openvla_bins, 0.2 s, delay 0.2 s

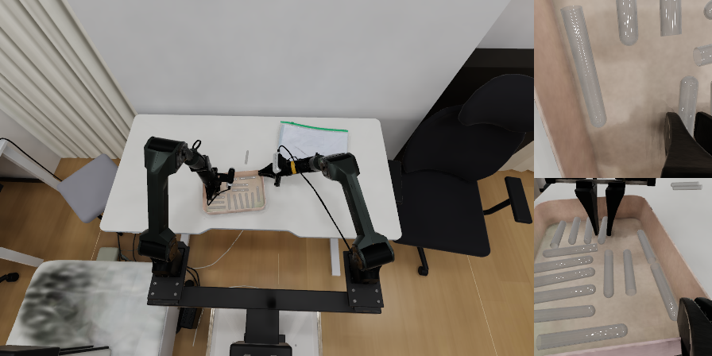R -23 -22 1202, -93 15 33, 3 -88 48, 4. L -213 57 1202, 11 50 86, -7 87 -50, 12. Camera 1106, -1 -47 -88

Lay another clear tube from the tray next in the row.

128 128 128 128 128 128 8 125 115 110 130 121 114 0
